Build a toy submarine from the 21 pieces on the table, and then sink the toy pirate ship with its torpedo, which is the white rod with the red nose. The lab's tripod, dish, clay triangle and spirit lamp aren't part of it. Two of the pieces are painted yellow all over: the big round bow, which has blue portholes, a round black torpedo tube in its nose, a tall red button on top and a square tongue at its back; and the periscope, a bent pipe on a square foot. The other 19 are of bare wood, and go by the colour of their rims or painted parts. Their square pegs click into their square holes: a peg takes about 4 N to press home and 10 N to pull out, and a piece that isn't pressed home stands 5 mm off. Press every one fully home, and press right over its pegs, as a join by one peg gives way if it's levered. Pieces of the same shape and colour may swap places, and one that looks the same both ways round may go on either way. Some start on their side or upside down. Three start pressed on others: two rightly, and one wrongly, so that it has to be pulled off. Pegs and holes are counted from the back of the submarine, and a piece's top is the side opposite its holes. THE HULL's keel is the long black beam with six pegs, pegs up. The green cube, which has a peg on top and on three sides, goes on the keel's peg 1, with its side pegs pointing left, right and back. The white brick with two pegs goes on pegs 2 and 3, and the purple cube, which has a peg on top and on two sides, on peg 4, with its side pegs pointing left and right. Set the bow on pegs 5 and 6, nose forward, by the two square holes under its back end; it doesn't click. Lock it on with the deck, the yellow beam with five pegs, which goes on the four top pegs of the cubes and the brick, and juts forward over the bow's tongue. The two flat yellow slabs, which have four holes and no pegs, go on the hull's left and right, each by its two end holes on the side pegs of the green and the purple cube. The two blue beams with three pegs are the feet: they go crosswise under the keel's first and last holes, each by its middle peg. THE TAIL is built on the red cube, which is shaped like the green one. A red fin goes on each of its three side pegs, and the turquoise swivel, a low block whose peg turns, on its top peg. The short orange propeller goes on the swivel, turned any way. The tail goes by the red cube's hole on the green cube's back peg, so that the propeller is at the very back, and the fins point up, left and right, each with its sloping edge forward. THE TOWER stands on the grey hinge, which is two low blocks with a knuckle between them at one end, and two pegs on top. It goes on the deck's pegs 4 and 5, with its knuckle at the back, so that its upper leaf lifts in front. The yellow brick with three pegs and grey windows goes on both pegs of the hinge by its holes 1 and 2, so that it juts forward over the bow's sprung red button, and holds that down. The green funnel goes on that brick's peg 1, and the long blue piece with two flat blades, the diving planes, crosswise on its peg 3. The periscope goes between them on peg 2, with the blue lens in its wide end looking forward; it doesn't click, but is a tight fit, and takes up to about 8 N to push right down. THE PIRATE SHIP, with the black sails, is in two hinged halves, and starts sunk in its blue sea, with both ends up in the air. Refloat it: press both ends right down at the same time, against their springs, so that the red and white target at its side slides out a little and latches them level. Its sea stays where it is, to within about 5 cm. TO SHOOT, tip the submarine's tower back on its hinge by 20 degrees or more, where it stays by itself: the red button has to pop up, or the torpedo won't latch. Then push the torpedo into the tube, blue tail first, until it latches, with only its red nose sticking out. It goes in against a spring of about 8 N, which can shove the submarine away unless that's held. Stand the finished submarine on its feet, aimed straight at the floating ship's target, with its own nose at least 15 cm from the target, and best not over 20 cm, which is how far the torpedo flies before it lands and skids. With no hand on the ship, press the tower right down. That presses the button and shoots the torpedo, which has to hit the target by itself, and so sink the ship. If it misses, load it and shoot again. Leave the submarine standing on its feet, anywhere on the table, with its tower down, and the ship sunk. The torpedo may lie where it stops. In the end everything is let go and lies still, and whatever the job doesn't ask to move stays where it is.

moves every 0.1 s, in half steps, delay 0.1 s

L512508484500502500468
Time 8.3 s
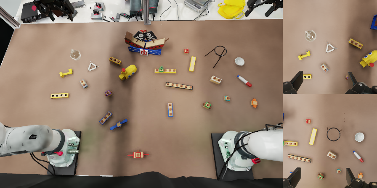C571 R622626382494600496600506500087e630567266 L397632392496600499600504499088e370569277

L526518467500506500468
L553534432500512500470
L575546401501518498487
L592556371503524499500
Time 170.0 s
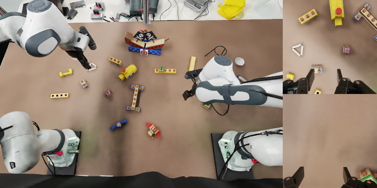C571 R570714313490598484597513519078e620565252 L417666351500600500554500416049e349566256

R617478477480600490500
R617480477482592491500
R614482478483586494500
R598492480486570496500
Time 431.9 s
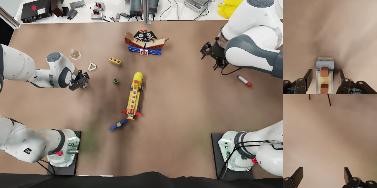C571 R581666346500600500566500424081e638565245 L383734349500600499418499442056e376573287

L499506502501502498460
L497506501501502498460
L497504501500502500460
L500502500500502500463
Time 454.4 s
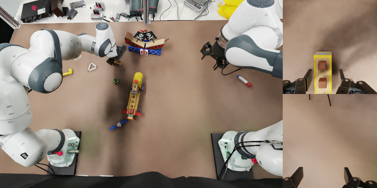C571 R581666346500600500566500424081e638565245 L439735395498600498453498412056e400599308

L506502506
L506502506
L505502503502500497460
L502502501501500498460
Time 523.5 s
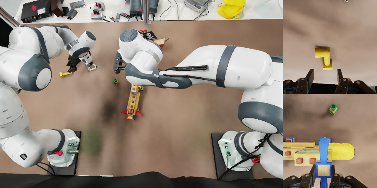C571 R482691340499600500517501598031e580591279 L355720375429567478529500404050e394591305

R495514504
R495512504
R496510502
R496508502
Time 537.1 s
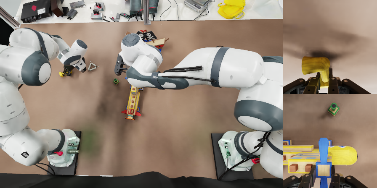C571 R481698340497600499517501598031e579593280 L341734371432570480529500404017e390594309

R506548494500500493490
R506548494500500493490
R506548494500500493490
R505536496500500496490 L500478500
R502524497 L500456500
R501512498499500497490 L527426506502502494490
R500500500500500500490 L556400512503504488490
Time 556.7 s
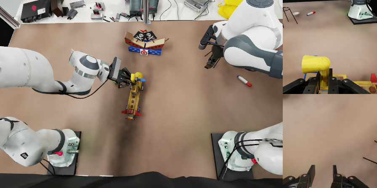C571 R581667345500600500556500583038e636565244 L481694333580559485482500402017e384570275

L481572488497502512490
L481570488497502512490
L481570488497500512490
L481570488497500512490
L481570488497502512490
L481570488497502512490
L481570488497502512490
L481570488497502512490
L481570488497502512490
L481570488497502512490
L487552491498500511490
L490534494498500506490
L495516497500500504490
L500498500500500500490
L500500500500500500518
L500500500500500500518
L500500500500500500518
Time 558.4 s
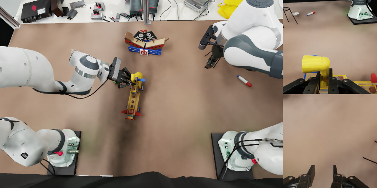C571 R581667345500600500556500583038e636565244 L481694333580558485482500402021e384570275

L500500500500500500509
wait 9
L483484504
L468466506
L430454517497494508521
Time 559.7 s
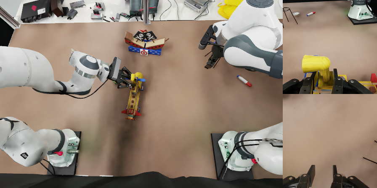C571 R581667345500600500556500583038e636565244 L481694333580558485482500402034e384570275

L392446521494488517521
L370478521484470537520
L363512517476452553507
L377546514475438565500
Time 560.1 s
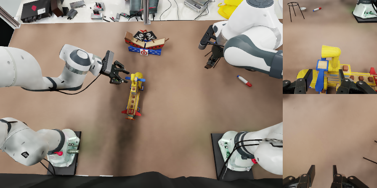C571 R581667345500600500556500583038e636565244 L469689341576565490491494401056e379568271

L393564512477430569500
L408572515484426566500
L422568514489428557500
L444550509496446543500
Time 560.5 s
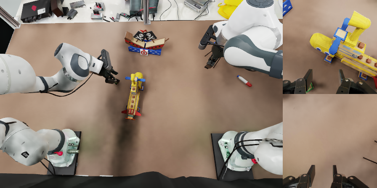C571 R581667345500600500556500583038e636565244 L452698345551586502530485406056e377566266

L448554514500448538500
L450556518502452534500
L459550516503458528500
L460558517505464522500
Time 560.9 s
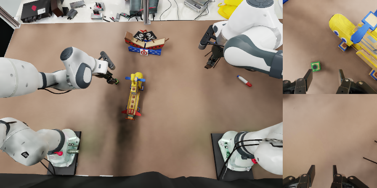C571 R581667345500600500556500583038e636565244 L444705347531594511556491418056e378567268

L455564521507466519500
L465564518506476513500
L482560510505486508500
L499540502503496502500
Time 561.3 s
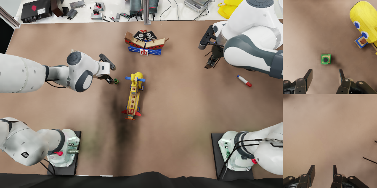C571 R581667345500600500556500583038e636565244 L438714349519597516569498428056e381569274

L508522498
L513506499
L513496501
L515494502506500499500
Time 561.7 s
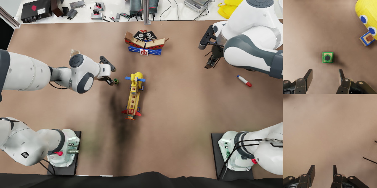C571 R581667345500600500556500583038e636565244 L436719349518597516570499429056e383570277

L515494502
L512496500
L506498499
hold
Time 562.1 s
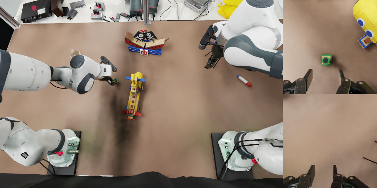C571 R581667345500600500556500583038e636565244 L439718349519597517570500428056e383570277

L496502500
L496502500
L497502498
L497502498
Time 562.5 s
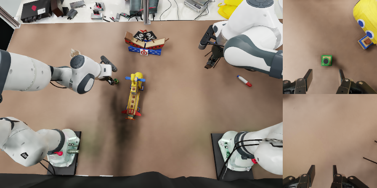C571 R581667345500600500556500583038e636565244 L438718350518597518570500429056e383570277

L498502496
hold
hold
hold
hold
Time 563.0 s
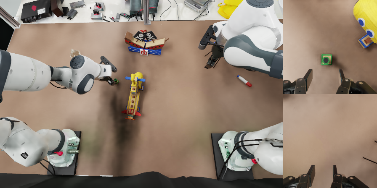C571 R581667345500600500556500583038e636565244 L438718349518597518570500429056e383570277

hold
L502512504
L506526506
L508538510
L510546511
L513546513
L518544516
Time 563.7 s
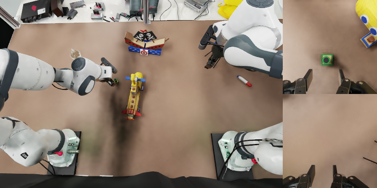C571 R581667345500600500556500583038e636565244 L438722349518597519570501429056e386572280

L521540518
L523538520
L523534520
L521534518
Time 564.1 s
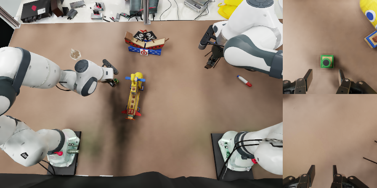C571 R581667345500600500556500583038e636565244 L438728350517597519570501429056e389575285

L521530518
L520528517
L517520514
L517520514
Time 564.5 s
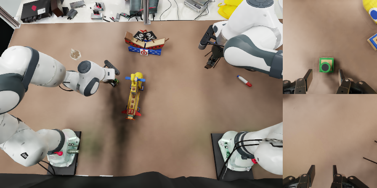C571 R581667345500600500556500583038e636565244 L439732351517597518570501429056e391578289

L515518514
L515518514
L515518514
L515516514
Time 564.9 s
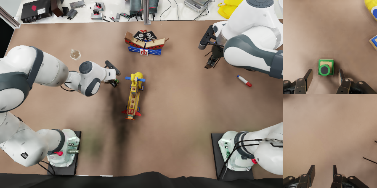C571 R581667345500600500556500583038e636565244 L440734352517597519570501429056e393579290

L513514513
L513510513
L512506510
L511504509
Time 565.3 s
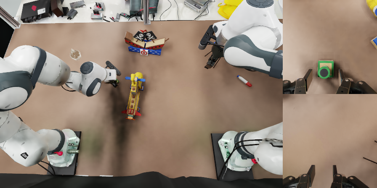C571 R581667345500600500556500583038e636565244 L440735352517597518570501429056e393581292

L511502509
L511502509499502497460
L509502508499502497460
L505504508498502499460
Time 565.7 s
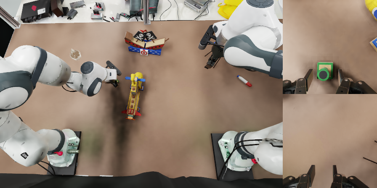C571 R581667345500600500556500583038e636565244 L441735353518597518570501429046e394581292

L500504504498500499463
L498504503500500500469
L498504499499500502469
L498504499499500502469
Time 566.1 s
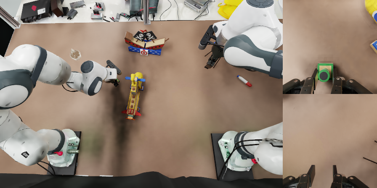C571 R581667345500600500556500583038e636565244 L442735354519596518570500428031e393581293

L498504499
L498504499
L498504499
L498504499
L498504499
L498504499
L498504499
L498504499
L498504499
L498504499
L498504499
L498504499
L498480499
L498456499
L500408496
L502360494500498500490
L511312479500486500490
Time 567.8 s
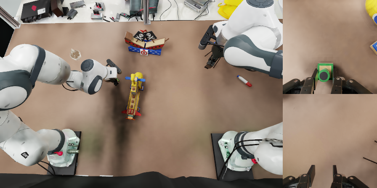C571 R581667345500600500556500583038e636565244 L442733355518597518570500428031e392579290

L519282462498472499490
L528276442498458499490
L530282427498450499490
L544312409500446500490
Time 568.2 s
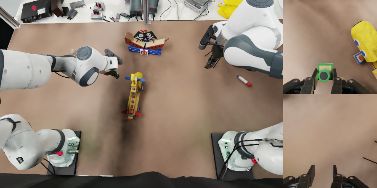C571 R581667345500600500556500583038e636565244 L448705354515597519578500438031e383569272

L558338402502444501490
L585390388503444502490
L605436380505446503490
L607474388506452502490
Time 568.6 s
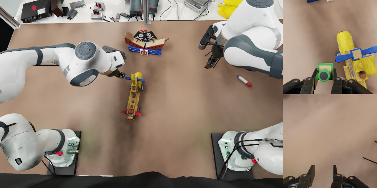C571 R581667345500600500556500583038e636565244 L459683339511597521592499461031e372565258

L602494399505460503490
L576520437505470503490
L554540468505478503490
L527550498505486503490
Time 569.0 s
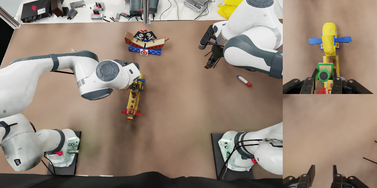C571 R581667345500600500556500583038e636565244 L475682321507597523598499478031e376565257

L512550515505490503490
L507530519507494500490
L504508519508496498490
L501492517508496498490
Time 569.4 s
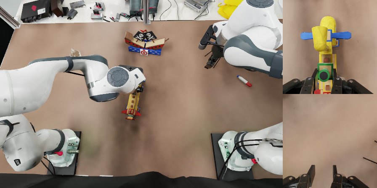C571 R581667345500600500556500583038e636565244 L478691320504597522598500482031e383567261

L498484518508496498490
L496484517508496498490
L495486516508496498490
L494488513507496500490
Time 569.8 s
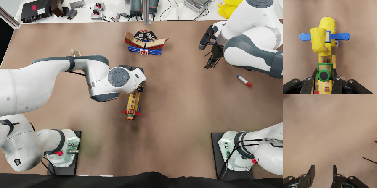C571 R581667345500600500556500583038e636565244 L478691321504597523598500482031e383567262

L495488508
L495490504
L496492500
L494494498
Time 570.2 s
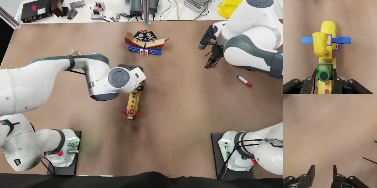C571 R581667345500600500556500583038e636565244 L478690323504597525599500483031e383567262

L495498497
L493500496
L493504496
L493504496
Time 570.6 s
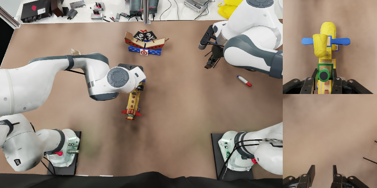C571 R581667345500600500556500583038e636565244 L478689323504597526599500484031e383567261

L493504496
L496502495
L498502496
hold
hold
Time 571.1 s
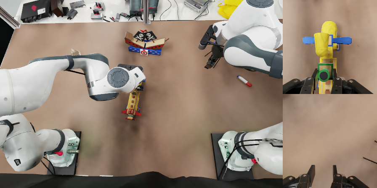C571 R581667345500600500556500583038e636565244 L477690323504597526599501484031e383567261

hold
hold
Le498500499
L500500500e500500500
Le502500501
Le502500501
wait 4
L501508503
L501516506
L502516504
L504520505499502497490
L508524505
L510526506
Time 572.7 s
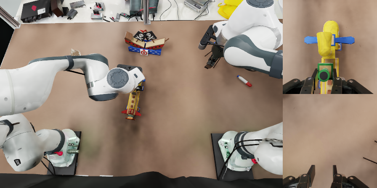C571 R581667345500600500556500583038e636565244 L476691323503597526599502484031e382567261

L513526506
L516526508
L518526509
L518526509
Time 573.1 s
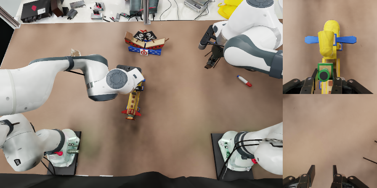C571 R581667345500600500556500583038e636565244 L475692323503596526599502483031e383567262

L518524509
L519522507
L519522507
L519518507
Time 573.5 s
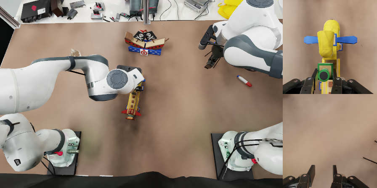C571 R581667345500600500556500583038e636565244 L475693323503596526599502483031e383567262

L517518506
L517516506
L517516506
L515514507
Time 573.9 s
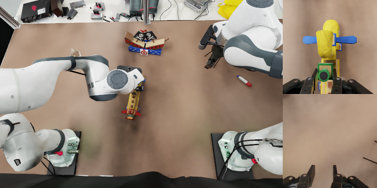C571 R581667345500600500556500583038e636565244 L476694323503596526599501483031e384567263

L512510508
L507504507
L507498507
L506494506
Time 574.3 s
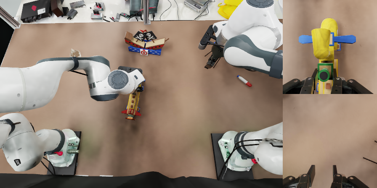C571 R581667345500600500556500583038e636565244 L477696324505597525598500483031e385568264

L504494505
hold
hold
hold
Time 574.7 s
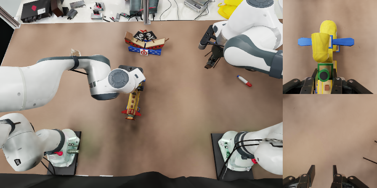C571 R581667345500600500556500583038e636565244 L478696325505597526599499483031e386568264

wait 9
L501500498
hold
hold
L501502498
hold
L500504500
L500504500
L500504500
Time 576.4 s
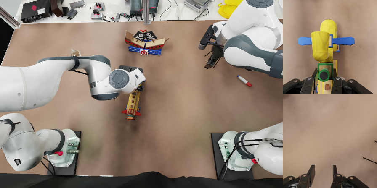C571 R581667345500600500556500583038e636565244 L478696324505597526598500483031e386568264

hold
L500504500
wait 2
L502504501
hold
L502504501
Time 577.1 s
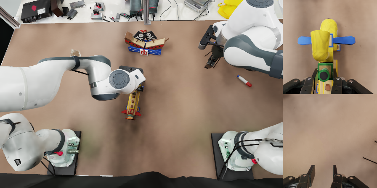C571 R581667345500600500556500583038e636565244 L477697324504597526598501482031e386568265

L503504499
L503506499
L503506499
L503508499
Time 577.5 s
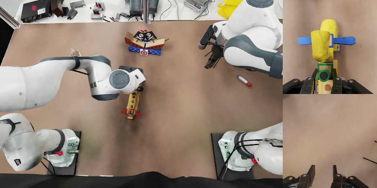C571 R581667345500600500556500583038e636565244 L478697324504597526599500483031e386568265

L501512498
L501514498
L499516497
L499516497
L498514499
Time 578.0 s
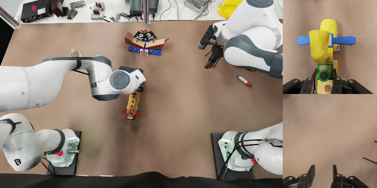C571 R581667345500600500556500583038e636565244 L478698324504597526599500483031e387568265

L497516498
L496520495498502499490
L496526495
L494530494496500500490
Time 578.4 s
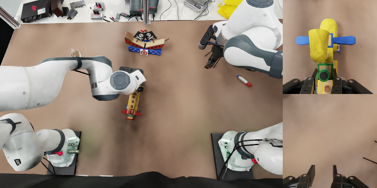C571 R581667345500600500556500583038e636565244 L478698324504596526598501483031e387568265

L494532494
L493532493
L491534492494500501490
L491540492494500501490
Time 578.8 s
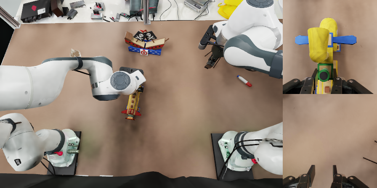C571 R581667345500600500556500583038e636565244 L478699324504597526598501482031e388569266

L489544491493500503490
L489548491493500503490
L489548491494500501490
L489548491494500498490
L489548491491500499490
L489548491488500500490
L489548491489500502490
L489548491488500507490
L489548491491500506490
L489548491496500507490
L489548491495500504490
L489548491493500503490
L489548491493500503490
L489548491493500503490
L489548491493500503490
L489548491493500503490
L489548491493500503490
L489548491493500503490
L489548491493500503490
L489548491493500503490
R489504517499498502462 L493536493
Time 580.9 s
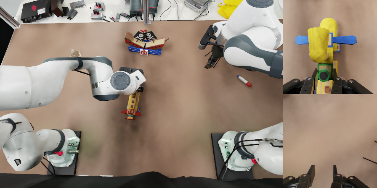C571 R581667345500600500556500583038e636565244 L478699324504596526598501483031e388569266

R477510533501496503462 L494524494496500502490
R451520566500492507463 L497512498497500501490
R428530594501488513479 L500500500500500500490
R404542624503482518495 L500500500500500500518
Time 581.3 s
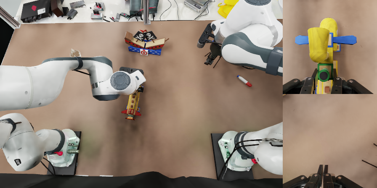C571 R579667349498600501554500584003e633565248 L478699324504596526598501483031e388569266

R390550643503476521500 L500500500500500500518
R383554653504472524500 L500500500500500500518
R381552657507470526500 L500500500500500500511
R380548658510470525500 L499478494
